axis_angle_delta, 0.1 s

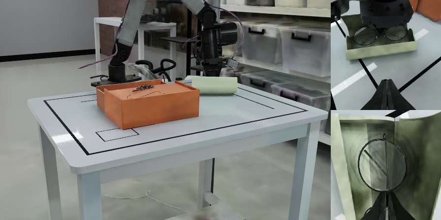R 290 -103 41, 23 -11 -97, 68 -69 24, 3. L 193 5 76, 52 -72 -46, -81 -58 0, 0. Camera 1053 -1210 357, -64 71 -30, 74 67 0

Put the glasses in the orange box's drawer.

right position: 0.1 0.7 5.7; rotation: 0.48 -0.69 -0.54 2.0; gripper: 0.0
left position: 0.0 0.0 0.0; rotation: -0.96 -0.20 0.19 0.1
